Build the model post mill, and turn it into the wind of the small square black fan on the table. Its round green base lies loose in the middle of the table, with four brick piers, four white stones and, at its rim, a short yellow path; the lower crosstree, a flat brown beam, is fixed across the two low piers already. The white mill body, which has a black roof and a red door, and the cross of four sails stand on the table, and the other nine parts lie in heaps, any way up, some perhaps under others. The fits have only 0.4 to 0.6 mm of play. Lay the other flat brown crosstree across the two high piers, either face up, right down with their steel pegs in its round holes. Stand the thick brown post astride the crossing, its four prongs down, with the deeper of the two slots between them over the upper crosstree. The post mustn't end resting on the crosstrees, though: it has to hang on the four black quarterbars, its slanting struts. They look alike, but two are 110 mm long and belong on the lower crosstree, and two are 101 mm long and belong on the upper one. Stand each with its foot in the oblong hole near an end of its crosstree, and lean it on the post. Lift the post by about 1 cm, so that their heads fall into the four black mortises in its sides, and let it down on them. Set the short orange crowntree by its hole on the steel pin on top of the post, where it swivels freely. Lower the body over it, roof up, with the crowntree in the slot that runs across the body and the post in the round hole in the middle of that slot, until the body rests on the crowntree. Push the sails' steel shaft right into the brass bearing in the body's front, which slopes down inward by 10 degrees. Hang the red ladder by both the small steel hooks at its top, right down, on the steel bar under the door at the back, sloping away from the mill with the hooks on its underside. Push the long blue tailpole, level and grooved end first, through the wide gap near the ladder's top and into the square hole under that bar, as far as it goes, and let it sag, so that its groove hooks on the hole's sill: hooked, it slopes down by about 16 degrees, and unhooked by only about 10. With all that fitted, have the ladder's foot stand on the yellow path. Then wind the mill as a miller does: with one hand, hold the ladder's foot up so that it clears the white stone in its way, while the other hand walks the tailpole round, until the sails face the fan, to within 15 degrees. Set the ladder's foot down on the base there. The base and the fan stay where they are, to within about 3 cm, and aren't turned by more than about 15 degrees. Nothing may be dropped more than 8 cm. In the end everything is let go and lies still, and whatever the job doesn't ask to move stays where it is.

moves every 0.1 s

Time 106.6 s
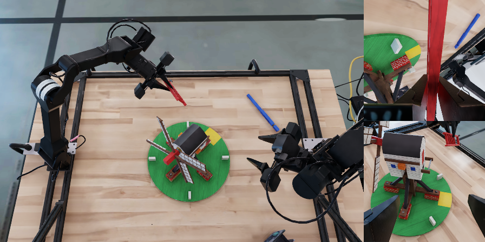C565 R552684315428552545553499585069 L494715381574559467565451557009

R501501498
hold
hold
hold
L503499497505503496493
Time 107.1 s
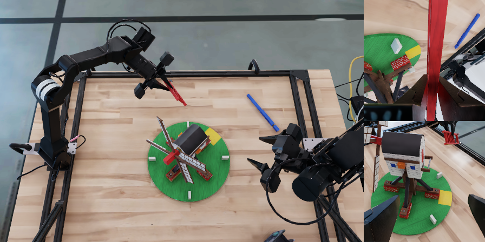C565 R552684314428553546554500584069 L494715381574559467565450557009

L506497495511506493493
L511496491520510488493
L513494489525513485493
L514494487527515483493
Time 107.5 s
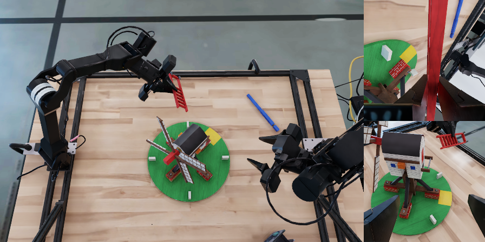C565 R552684314428553546554500584069 L498713378579554472561427530009

L514494488526514483493
L514496488526514483493
L514497488526514484493
L514497488527515483493
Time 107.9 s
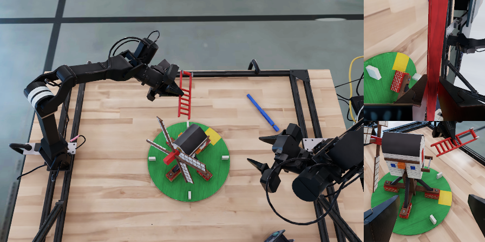C565 R552684314428553546554500584069 L504712373585545473544411489009

L514497488527514483493
L514499487527514483493
L514500487526514484493
L514502487526515484493
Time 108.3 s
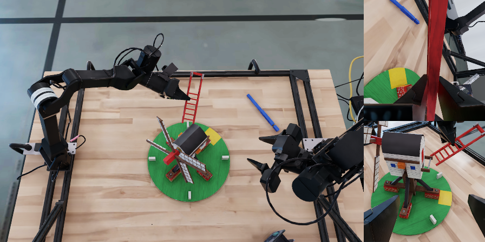C565 R552684314428553546554500584069 L510711369589535470517415449009

L514502487527515483493
L514503487527514483493
L514503487526514483493
L513504488526514484493
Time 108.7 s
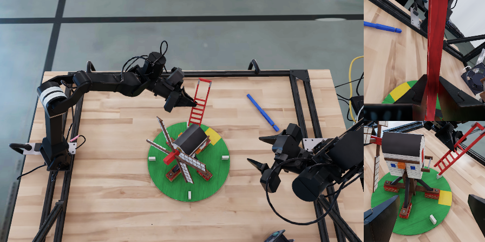C565 R552684314428553546554500584069 L516712364589527463486439422009

L513505488527514484493
L514505487527514483493
L514506487527515483493
L514507487526515483493
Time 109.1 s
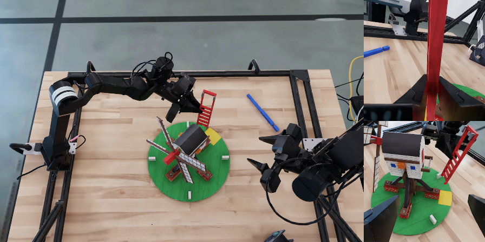C565 R552684314428553546554500584069 L521714359586522454458478412009

L514508487526514483493
L513510487527514484493
L513509487527514484493
L512511486527515483493
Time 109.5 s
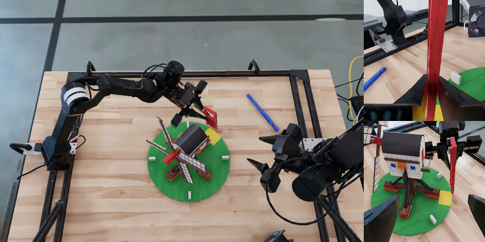C565 R552684314428553546554500584069 L527718354580522445441522422009

L511513485526515483493
L501513486515509490493
L491513485505503497493
L492508491
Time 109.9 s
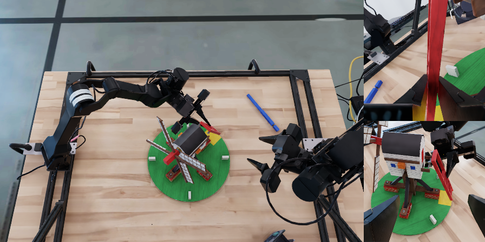C565 R552684314428553546554500584069 L526723348576523440436541435009

L497503497
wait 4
L500501500
L499501501
L499502500
L498503498
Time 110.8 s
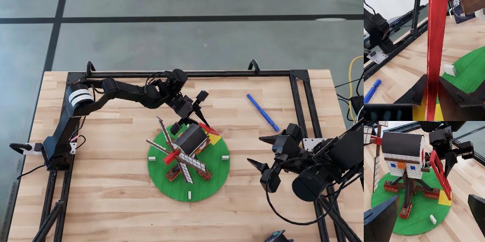C565 R552684314428553546554500584069 L526724348577523440436541435009

L497503497
L497503498
L497503498
L498501498
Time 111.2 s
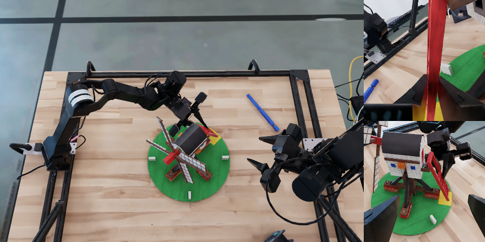C565 R552684314428553546554500584069 L524725347576523440436542435009

L499502499
L501503500
L501503501
L501503501
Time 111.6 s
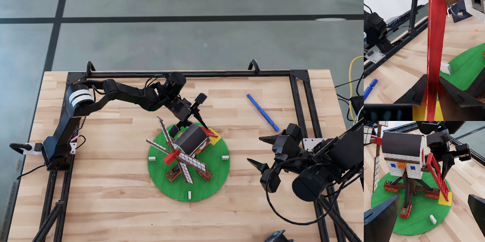C565 R552684314428553546554500584069 L524726347576523440436542435009

L501503501
L501503501
L502503501
L502505501
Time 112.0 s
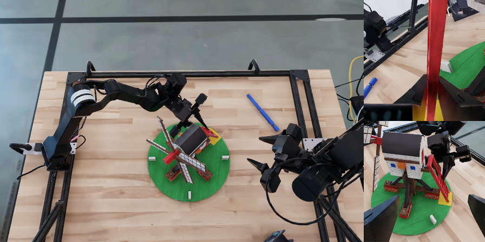C565 R552684314428553546554500584069 L525728347576523440436542435009

L502505502
L502505502
L501503501
hold
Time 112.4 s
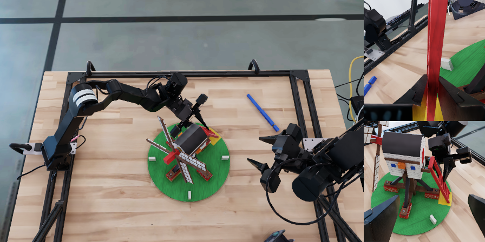C565 R552684314428553546554500584069 L525729347576523440436542435009

hold
hold
R505508511501502493500 L500500500500499500515
R509516520502505486500 L500500500500499500515
R516527535502509477500 L500501500500500500513
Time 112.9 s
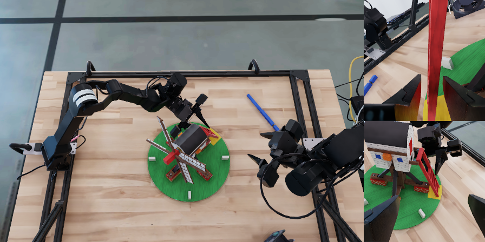C565 R554688320438561550557491581069 L525729348577523441437542435021

R520535543500512471500
R522539548495513469488
R522538547491513470488
R522538547486512472478 L489497508
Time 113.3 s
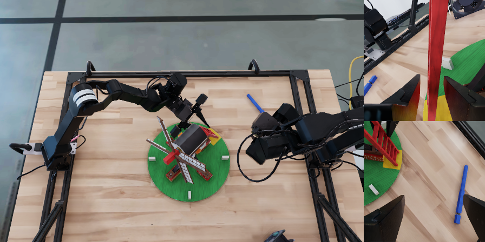C565 R563703339478583552563472572055 L525729348577523440437541435022

R523539547482513474485 L479492516
R523540546478513479483 L464483517497497504511
R522539546475514482490 L454474514493493507511
R522538545472515488493 L449470510490491510532
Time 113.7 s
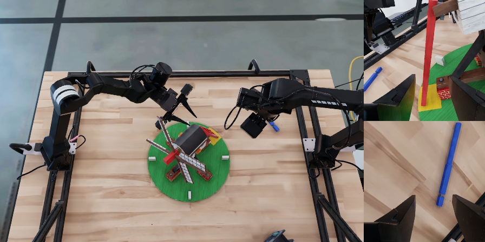C565 R572719358512596524569475568036 L510721354579524444439534428037

R521537546471516492500 L449468508489491510526
R520537545471517498500 L449467506489491510528
R518536544471517502500 L449467506488491509515
R512530526482511503500 L450467506487490509508
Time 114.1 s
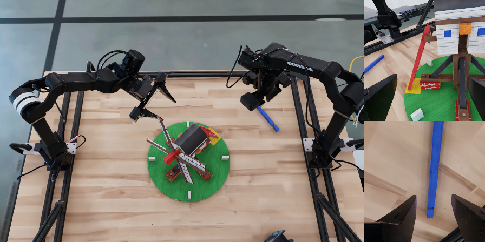C565 R579734376515597482583497556034 L490707357583526450446514417069

R505524509492505502500 L449467506487490509500
R502512500 L462476504490492506500
R501504501 L476484503494495503500
L491493500498498501500
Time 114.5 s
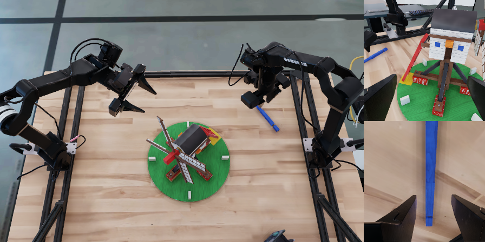C565 R580738377514596478584500554034 L477698359586527456454499411070

L497497500
hold
hold
hold
R502512496
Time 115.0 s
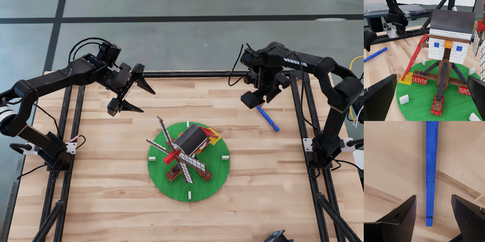C565 R581739377515596477584500554034 L476697359586527456454499411070

R504524492
R504526492
R502521495
R502513497
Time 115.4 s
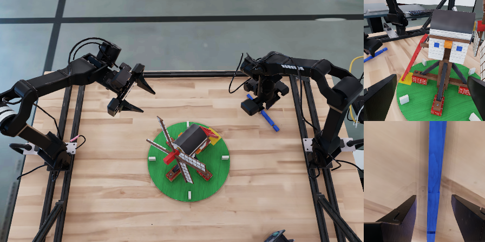C565 R582747374514596478584500554034 L476697359586527456454500411070

R501509498
R500504500501500500465
R501502500500500500465
R501500500500501500478
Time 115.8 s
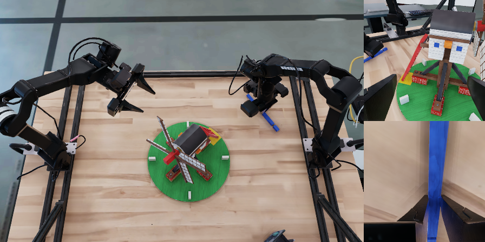C565 R582749374514597478584500554011 L476697359586527456454500411070

R500500500500500500489
R500500500500500500489
R500500500500500500489
R500496500
R500492500
R500482500
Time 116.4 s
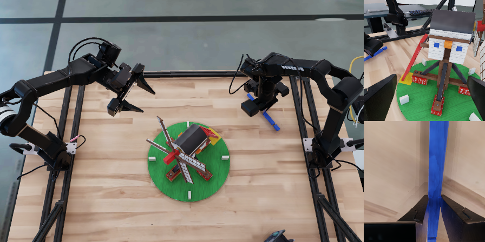C565 R582747374514597478584500554011 L476697359586527456454500411070

R500474500
R500482500
R500494500
hold
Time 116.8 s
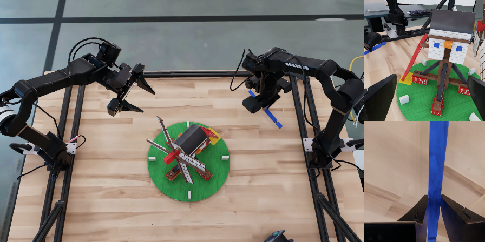C565 R582741374515596478584500554011 L476697359586527456454500411070

hold
hold
hold
R496492499500504500490
R492483497500508500490
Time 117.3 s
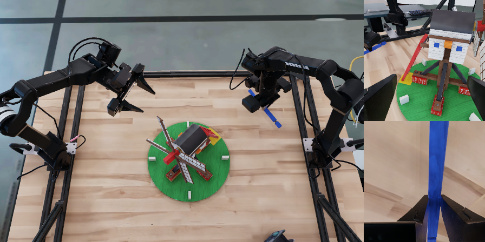C565 R581739374514597478586500551011 L476697359586527456454500411070

R481478494500518501490
R473478492500526501490
R469479490500530500490
R469479490500530500490
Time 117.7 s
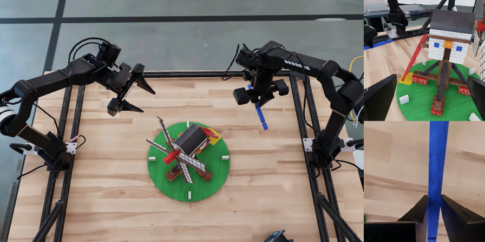C565 R570730371505597475598500519011 L476697359586527456454500411070

R469479490499530501490
R469479491500530501490
R469479491500530500490
R469479491500530500490
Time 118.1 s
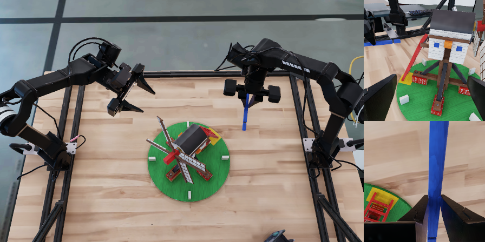C565 R558722367494597476597500477011 L476697359586527456454500411070

R470479491500530501490
R469479491500530501490
R469478491499530501490
R469478492500530501490
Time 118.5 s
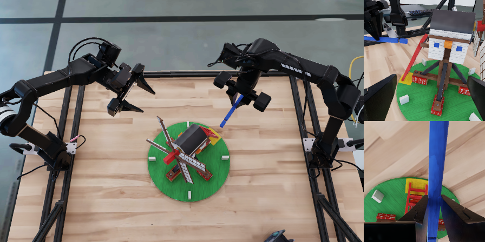C565 R546713363485597480579500439011 L476697359586527456454500411070

R476487489500518500490
R482495487500507500490
R491500492
R498500498
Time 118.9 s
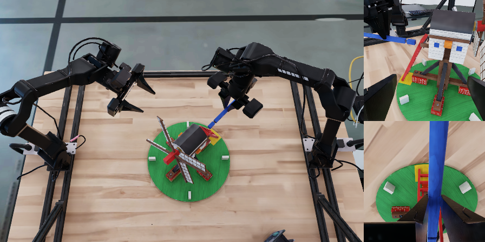C565 R540711359483597482572500430011 L476697359586527456454500411070

R500501501
hold
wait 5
R495500495
R491500490
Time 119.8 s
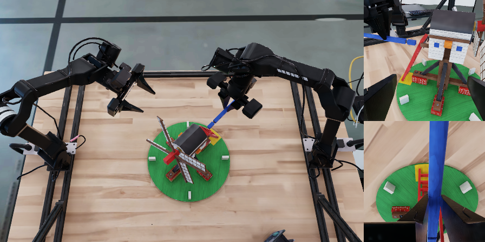C565 R539712358483597482572500431011 L476697359586527456454500411070

R489500489
R489500489
R489500490
R489500489
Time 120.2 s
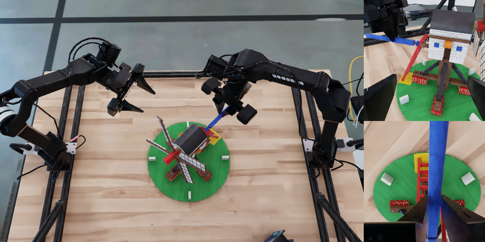C565 R534712354483597482572500431011 L476697359586527456454500411070

R492499492
R495500495
R498500498
hold
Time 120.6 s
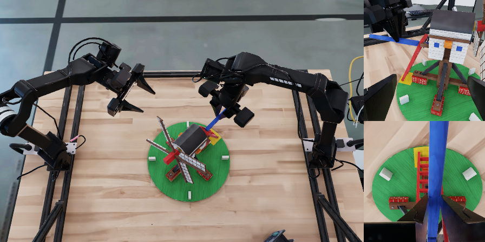C565 R532712352483597482572500431011 L476697359586527456454500411070

hold
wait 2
R500499501500500499490
hold
R498499499
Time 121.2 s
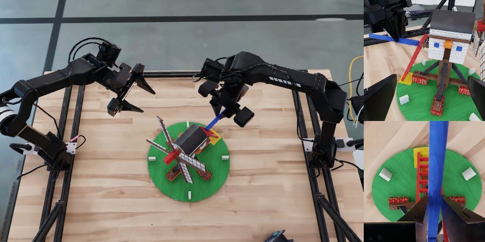C565 R532712352484597482572499431011 L476697359586527456454500411070

R497499496
R497499497
R498500498
R499501499
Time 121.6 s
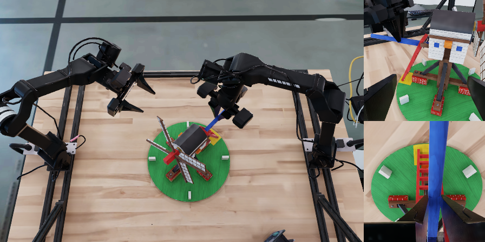C565 R531711351484597482572499431011 L476697359586527456454499411070

R499500499
R499499499
R498499499
R498500499
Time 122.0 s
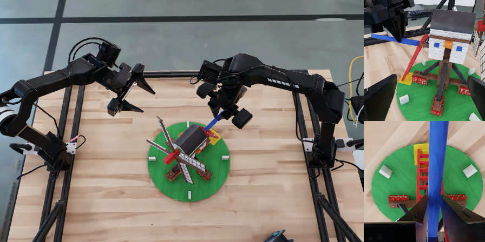C565 R531711351484597483572500431011 L476697359586527456454499411070

R498500498
hold
R499500499
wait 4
R497500497
